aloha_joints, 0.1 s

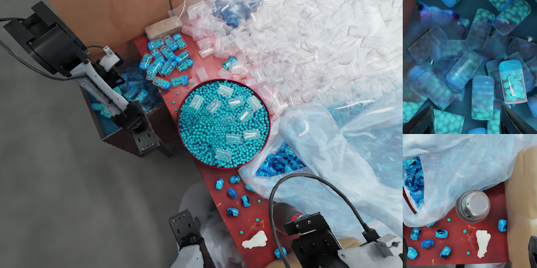R joints -13 77 99 -84 -5 -11, 275 -274 307, 48 -1 -88, 0 -100 1, 98. L joints 109 104 43 -29 29 90, -3 494 -37, 46 14 -87, 32 -95 1, 55. Camera 118 -70 723, 11 22 -97, 89 -45 0
[1.895, 1.818, 0.743, -0.509, 0.506, 1.578, 0.56, -0.220, 1.341, 1.723, -1.463, -0.093, -0.195, 1.00]

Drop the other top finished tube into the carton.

[1.900, 1.826, 0.754, -0.519, 0.520, 1.578, 0.56, -0.220, 1.341, 1.723, -1.463, -0.093, -0.195, 1.00]
